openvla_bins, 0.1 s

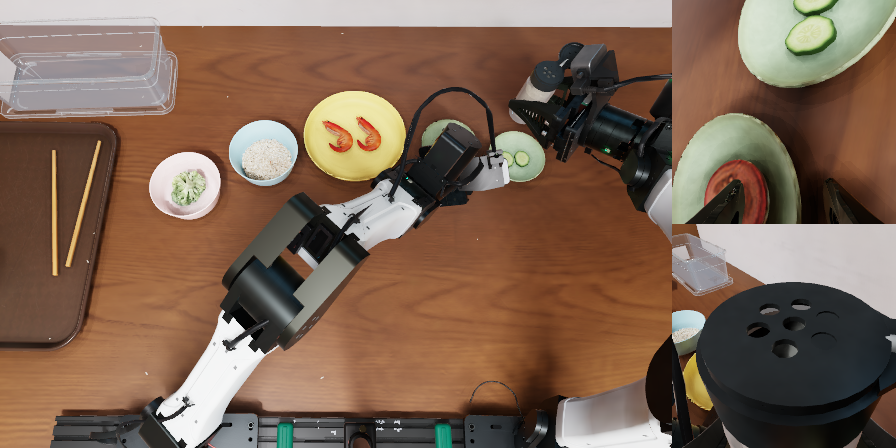R 261 -174 661, -74 -50 45, 65 -72 27, 37. L 217 -104 846, 52 -32 79, 23 95 23, 37. Camera 790, 0 -34 -94

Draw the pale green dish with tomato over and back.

128 128 128 128 128 128 0 128 130 129 128 128 128 89
